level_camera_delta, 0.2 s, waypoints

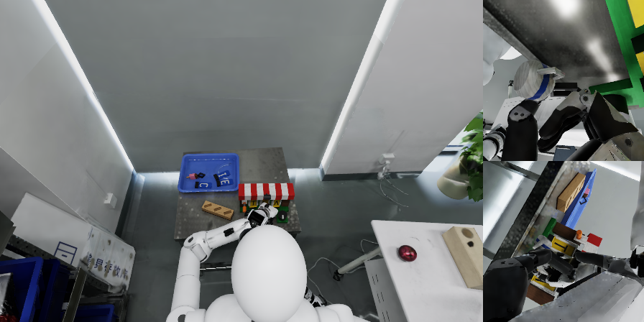R 103 1002 313, -53 32 79, -45 -89 5, 26, tips -4 112 212, -5 156 204, -15 117 145, -33 120 143, -51 125 142. L 127 1086 488, 37 85 -38, 54 14 83, 32, tips 86 98 177, 88 161 182, 74 120 126, 90 121 117, 107 125 111. Camera 1117, 0 78 63, 100 0 0

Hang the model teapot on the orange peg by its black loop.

R500500500500500500506t500501500i500500500 L495490501513495489493t500500500i500501500l500500500
